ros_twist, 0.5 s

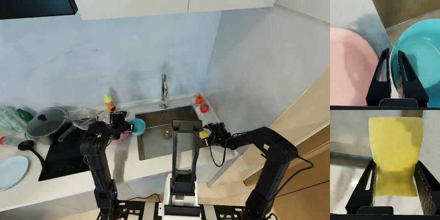R 356 -178 83, 55 22 -81, 37 -93 1, 42. L 435 328 104, 74 -13 -66, -16 -99 2, 6. Camera -98 63 883, 65 4 -76, 5 -100 -1

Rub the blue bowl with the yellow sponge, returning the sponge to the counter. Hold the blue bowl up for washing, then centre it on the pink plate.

right_twist: {linear: {x: 0.000, y: -0.061, z: -0.025}, angular: {x: 0.02, y: -0.05, z: -0.25}}
right_gripper: {position: 0.000}
left_twist: {linear: {x: -0.012, y: 0.116, z: -0.005}, angular: {x: -0.06, y: 0.01, z: 0.19}}
left_gripper: {position: 0.000}
